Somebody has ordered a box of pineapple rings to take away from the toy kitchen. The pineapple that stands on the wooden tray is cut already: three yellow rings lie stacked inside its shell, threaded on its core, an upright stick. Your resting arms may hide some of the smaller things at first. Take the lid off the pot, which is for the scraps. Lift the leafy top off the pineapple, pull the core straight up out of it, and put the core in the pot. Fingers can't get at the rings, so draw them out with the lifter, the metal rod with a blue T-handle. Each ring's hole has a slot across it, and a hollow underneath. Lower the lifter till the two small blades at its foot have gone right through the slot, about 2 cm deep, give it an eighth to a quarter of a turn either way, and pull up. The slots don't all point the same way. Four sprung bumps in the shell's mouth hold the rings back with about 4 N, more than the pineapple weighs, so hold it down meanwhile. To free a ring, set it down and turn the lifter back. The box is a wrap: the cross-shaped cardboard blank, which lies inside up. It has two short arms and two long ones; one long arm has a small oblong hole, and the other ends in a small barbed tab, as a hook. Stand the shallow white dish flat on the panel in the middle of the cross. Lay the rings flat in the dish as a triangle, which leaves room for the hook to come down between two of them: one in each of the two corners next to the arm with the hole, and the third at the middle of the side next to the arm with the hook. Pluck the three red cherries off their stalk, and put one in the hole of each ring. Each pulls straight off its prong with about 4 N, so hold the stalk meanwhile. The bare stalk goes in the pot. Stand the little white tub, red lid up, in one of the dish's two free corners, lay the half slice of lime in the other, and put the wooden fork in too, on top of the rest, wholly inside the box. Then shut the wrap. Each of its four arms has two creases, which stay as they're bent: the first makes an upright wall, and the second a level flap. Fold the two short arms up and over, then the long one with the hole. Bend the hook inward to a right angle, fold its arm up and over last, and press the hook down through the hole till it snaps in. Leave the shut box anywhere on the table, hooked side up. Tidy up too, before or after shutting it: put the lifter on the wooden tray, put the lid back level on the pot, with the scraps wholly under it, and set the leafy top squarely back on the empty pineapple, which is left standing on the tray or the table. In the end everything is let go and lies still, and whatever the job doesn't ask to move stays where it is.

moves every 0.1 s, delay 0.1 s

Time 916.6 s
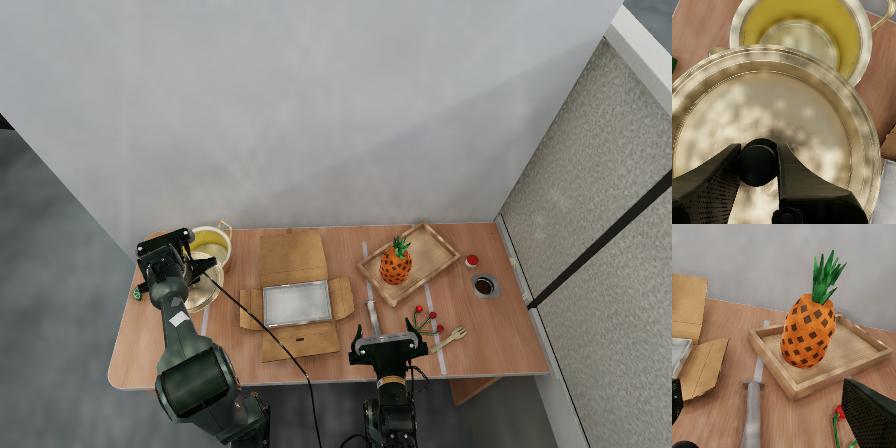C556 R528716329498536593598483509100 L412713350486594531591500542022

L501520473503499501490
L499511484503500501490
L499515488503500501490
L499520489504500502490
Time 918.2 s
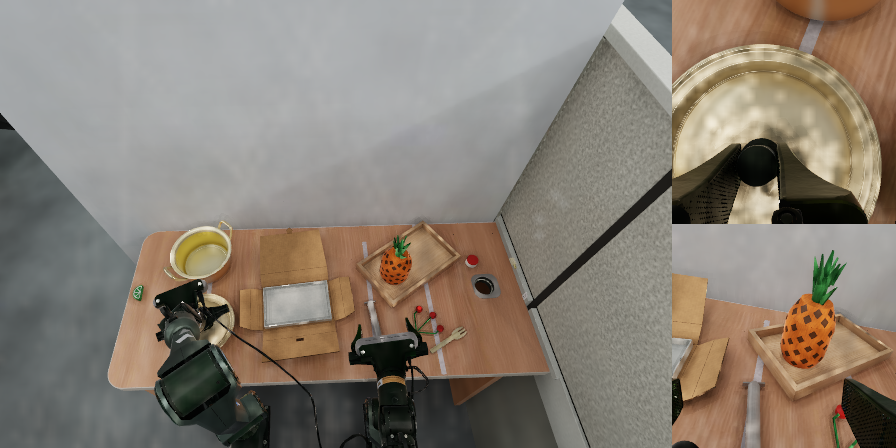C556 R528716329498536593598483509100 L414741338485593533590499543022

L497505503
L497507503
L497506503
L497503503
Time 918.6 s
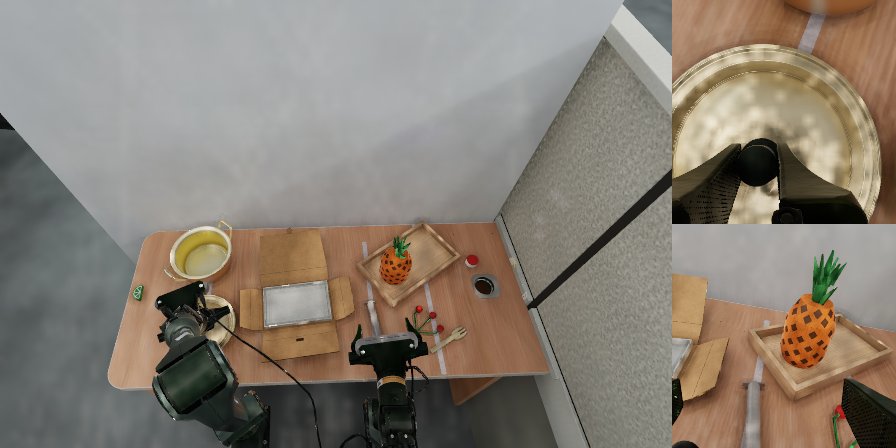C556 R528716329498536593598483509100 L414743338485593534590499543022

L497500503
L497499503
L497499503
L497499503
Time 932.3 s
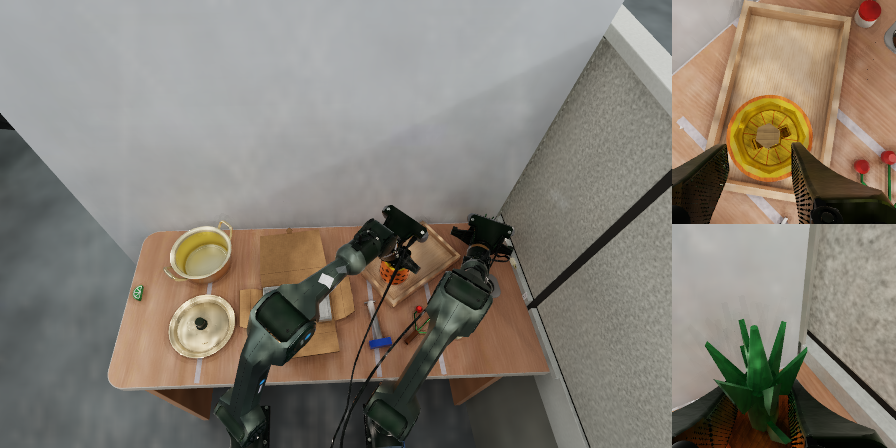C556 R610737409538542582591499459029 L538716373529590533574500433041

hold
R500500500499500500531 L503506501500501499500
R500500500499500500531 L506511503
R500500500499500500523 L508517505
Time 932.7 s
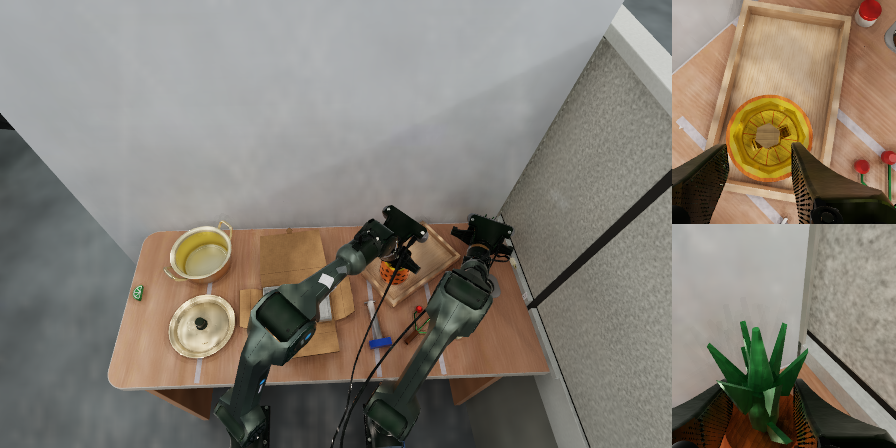C556 R610737409538542582591499459045 L538717373529590533574500433041

R500500500499500500505 L510519506
L510517507
L510515507
R496496493 L507508505
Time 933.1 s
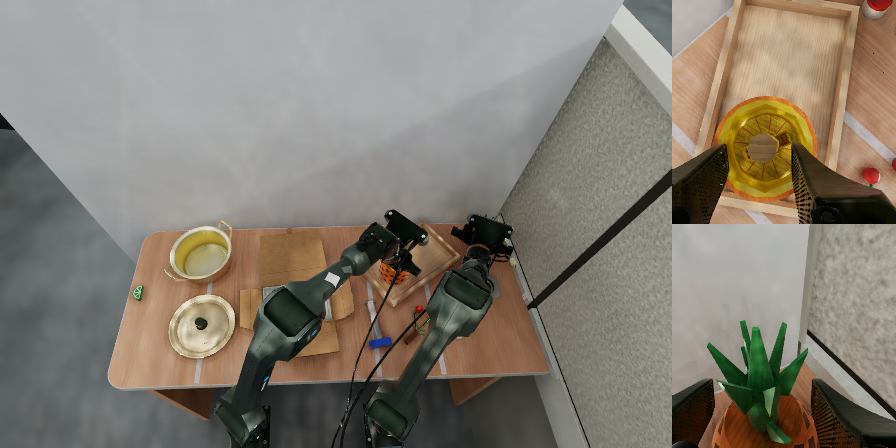C556 R610737409538542582591499458059 L540724374528591531574500432041

R493492486 L505502504
R490488481 L504498502
R491486481 L504497502
R492486483 L503498502
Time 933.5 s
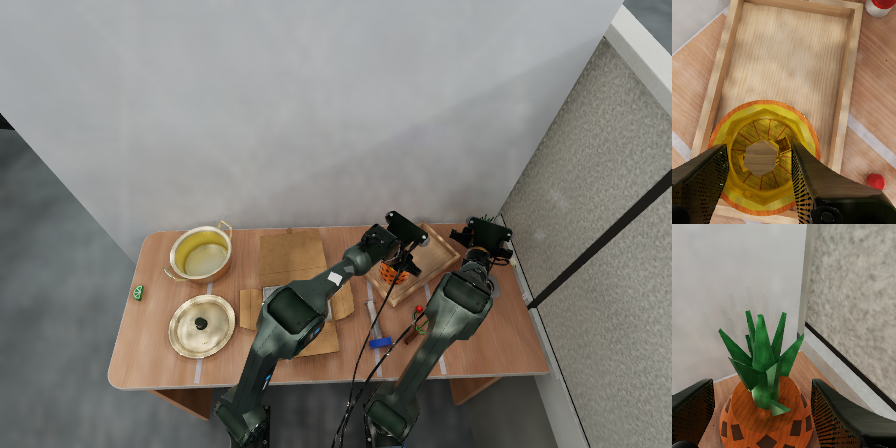C556 R608735404538544581591499458059 L541725375529590532574500432041

R493488486 L503498502
R495491491 L503498501
R495492493 L502499500500501499466
R495493493 L501499500500501500466
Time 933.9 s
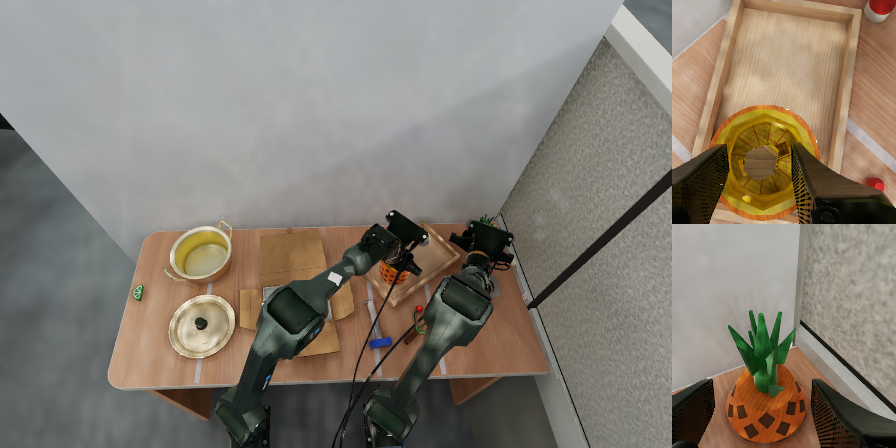C556 R606732400538544581591499458059 L541725375530590532574500432027

R495492493 L500500500500501500480
R496493493 L500500500500500500490
R496492493 L500500500500500500490
R496493494 L500500500500500500490
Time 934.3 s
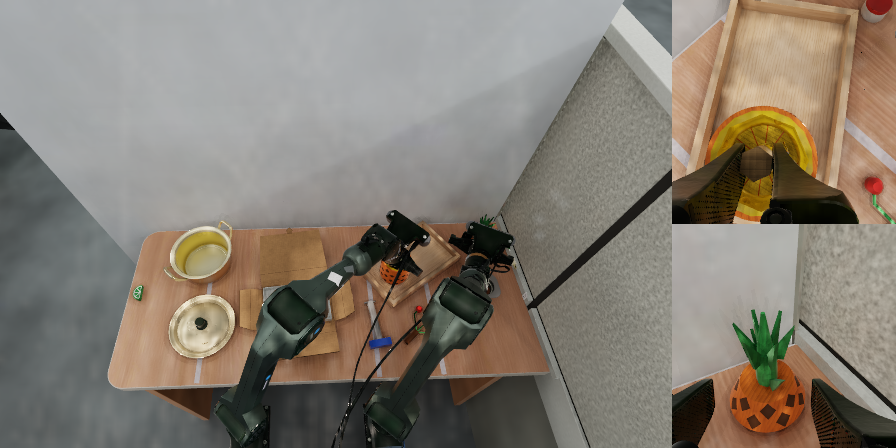C556 R605731398539544581590499457059 L542725375530590532573500432017

R497495496
R498496499
R498497500
R498497500
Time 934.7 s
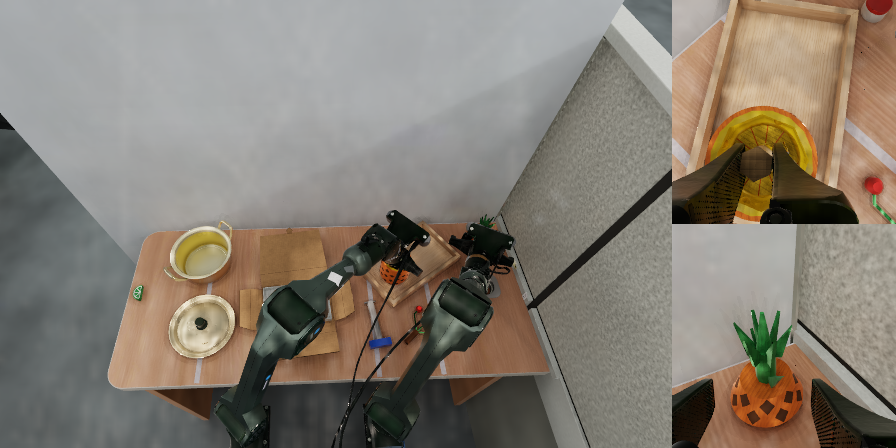C556 R605730397539544581590499457059 L542725375530590532573500432017

R498497500
R498497500
R499498500
hold
hold
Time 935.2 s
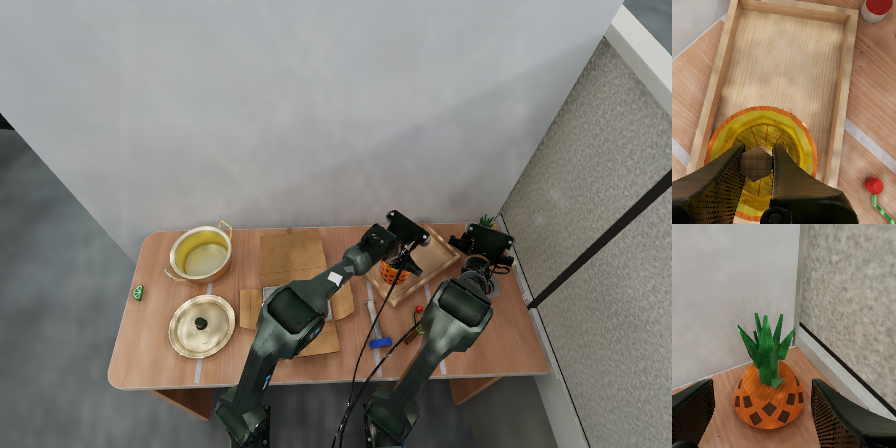C556 R604729397538543582591499458059 L542725375530590532573500432017

hold
hold
R490500491497501501480 L499487500
R481499481494501502480 L499474500
R473499474491500503490 L499463499501500499490
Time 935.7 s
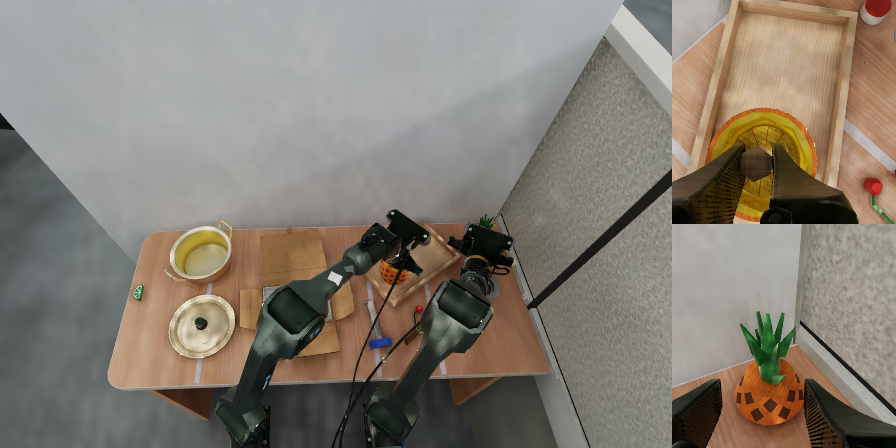C556 R602729394538544581591498458041 L542723376530590532573500432017

R469500471489501504500 L498458498
R467501470489501504500 L497456498
R477503480492501503500 L497468498
R478503479492500503500 L493470497501499499490
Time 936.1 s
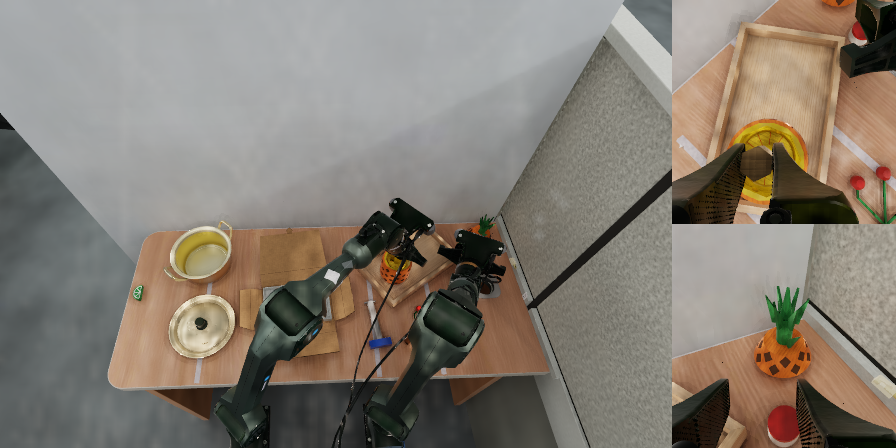C556 R593727385537553577591495459040 L542711376531589533573500432017

R474503476491500503500 L489469496
R468502470490500503500 L487464496502498499490
R476503478492500502500 L489471497
R477503478493500502500 L477480496502495500490
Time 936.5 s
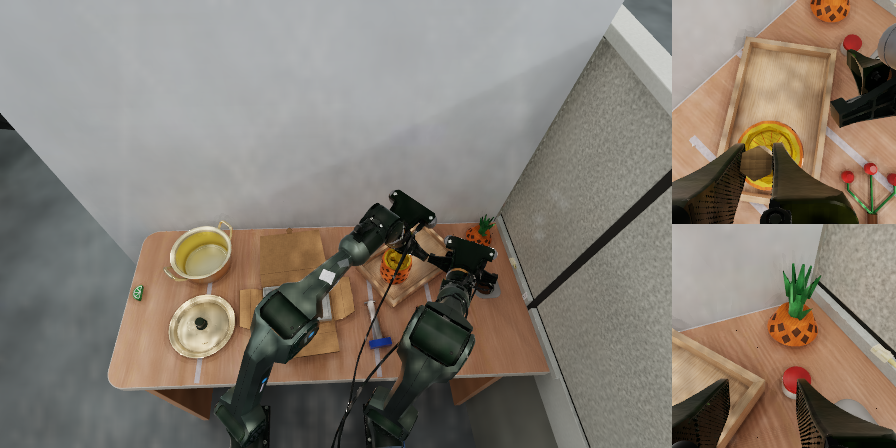C556 R585726377536559572592493461040 L541702375533588535573500432017

R474502475493499503500 L464488494503493500490
R468502471492498503500 L453490494504490500490
R476503478494499503500 L464492499504492499490
R475504479493498502500 L465491500505492499490
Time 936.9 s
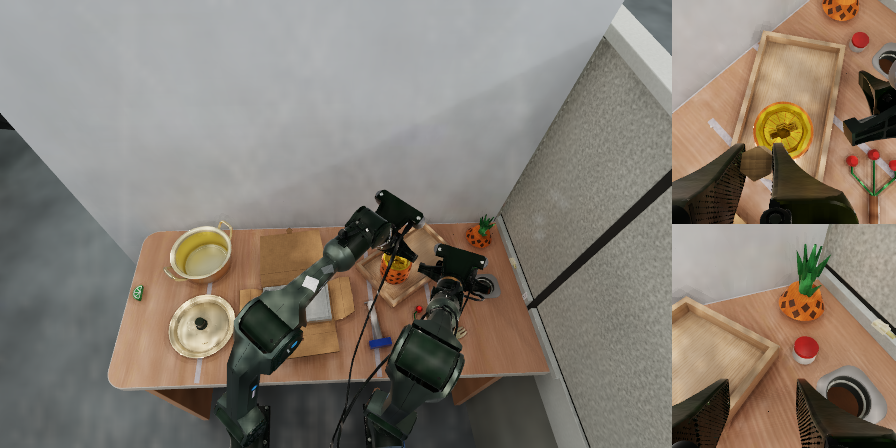C556 R577724369534563570592492463040 L530698372530587540577502437017

R472504476493497502500 L462492498505491499490
R466504472492496502500 L455491496505490499490
R475504479493498502500 L465492498504492499490
R473506480492496502500 L464493499505491499490
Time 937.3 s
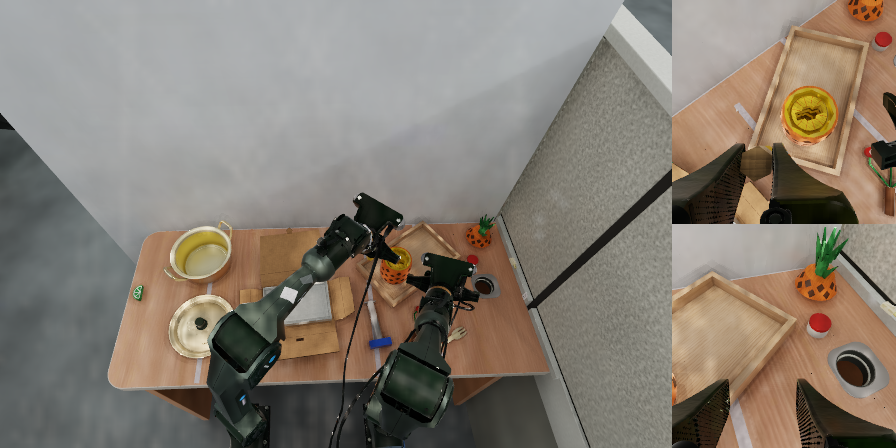C556 R568724361531567567594489468040 L519696370528585546582504443017

R469508479491495503500 L460495499505490499490
R462509475489493503500 L453495499506489499490
R472509481491495503500 L464495500505491499490
R474510483490494504500 L464496501505491499490
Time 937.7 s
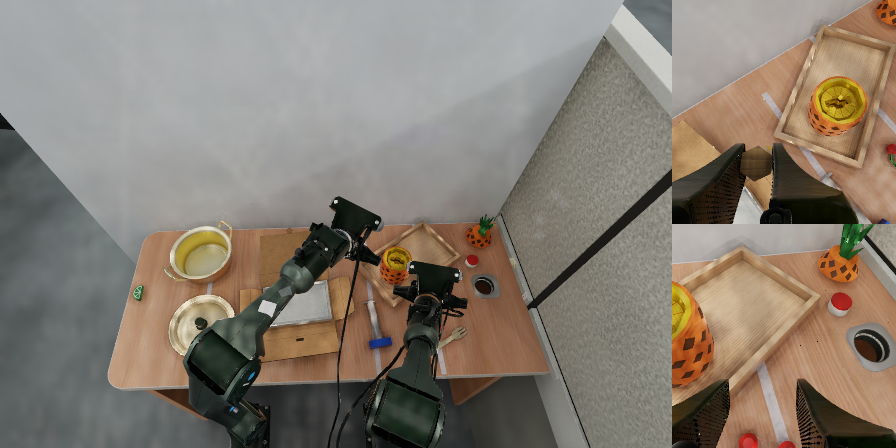C556 R558724355526573564596487476040 L508695368524582552587506451017

R471511485489492505500 L461497501505490499490
R466512483487490505500 L453498501506488499490
R473511486489493505500 L464498501505491499490
R475512487489494504500 L464499501506491499490
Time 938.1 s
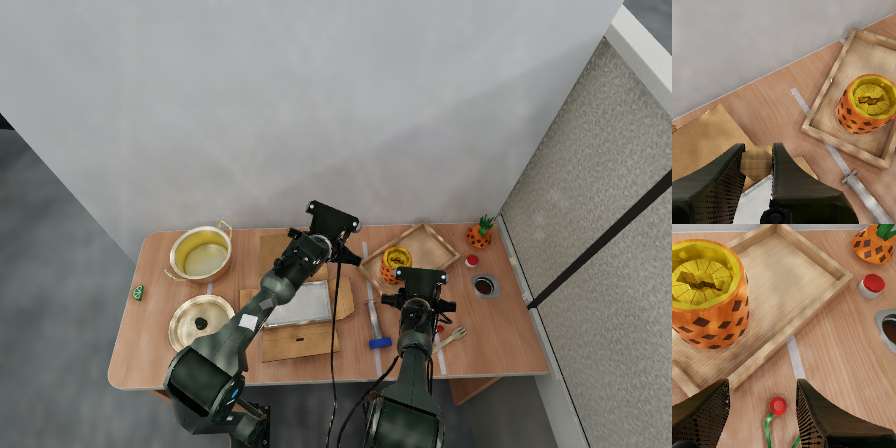C556 R550726351518579558598488486040 L496694368519579558592507461017

R474512488488493505500 L461500502506490499490
R471512488486492505500 L454500502507488499490
R479509491489494504500 L464499502505490499490
R480508494490494504500 L464500503505490499490
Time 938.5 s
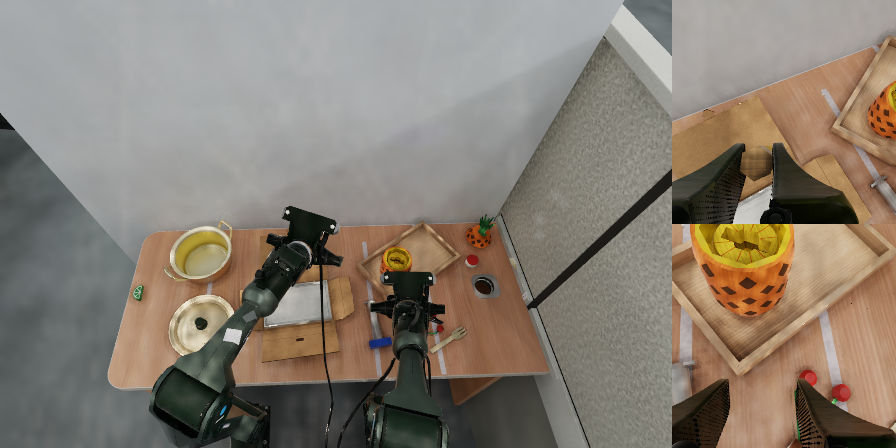C556 R543730347511586550599490496040 L484695368513575565595508471017

R479509495489493504500 L461501503506489499490
R475511494486492504500 L454502504507488499490
R480510495488494504500 L465501502505491499490
R481510494488494504500 L465501503506491499490
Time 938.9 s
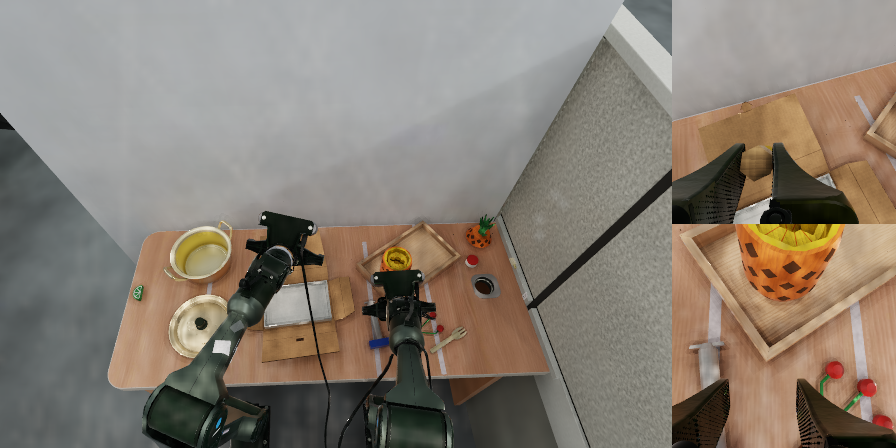C556 R537731345505591542599492506040 L472695369507571570598508482017

R481511494487494504500 L461502503506490499490
R478512494485493504500 L455503504507488499490
R483510495487495504500 L466502503505491500490
R485508495489496503500 L466502504506491500490
